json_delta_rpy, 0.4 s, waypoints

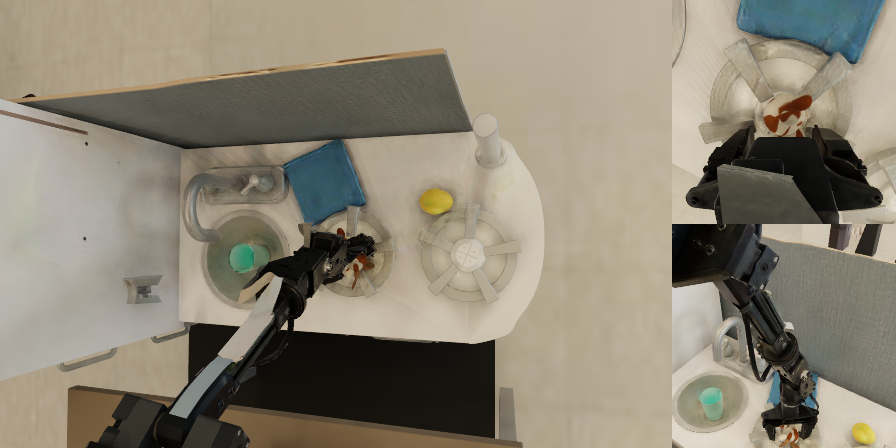R 314 -40 36, -1 0 -100, 61 -79 -1, 54. Camera 353 -246 732, 2 31 -95, 2 -95 -31

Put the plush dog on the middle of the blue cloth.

{"arm": {"position": {"x": 2.0, "y": -2.4, "z": -2.2}, "rotation": {"roll": -0.1, "pitch": -0.7, "yaw": 0.1}, "grip": 1.00}}
